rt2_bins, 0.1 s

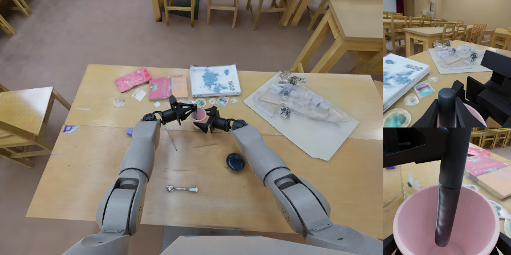R 641 26 71, 42 88 -22, 90 -43 0, 74. L 653 56 146, 39 -92 -1, -92 -38 12, 18. Base. Head 0 63. Camera 162 58 902, 45 1 -89, 0 -100 -1

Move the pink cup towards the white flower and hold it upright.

0 128 128 128 128 128 128 101 130 128 122 127 132 128 255 128 128 128 128 128
